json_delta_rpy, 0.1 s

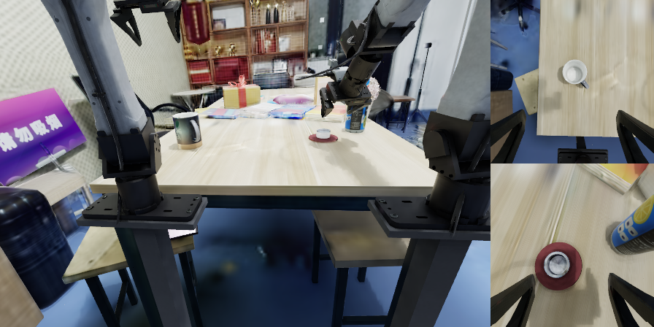R 386 -165 90, 62 15 -77, 25 -97 1, 78. L 279 298 305, 47 1 -88, 1 -100 -1, 98. Camera -314 14 231, 91 13 -40, 12 -99 -6

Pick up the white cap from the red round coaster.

{"right": {"position": {"x": -1.5, "y": 2.9, "z": -4.0}, "rotation": {"roll": 0.1, "pitch": -0.2, "yaw": 0.1}, "grip": 0.76}}
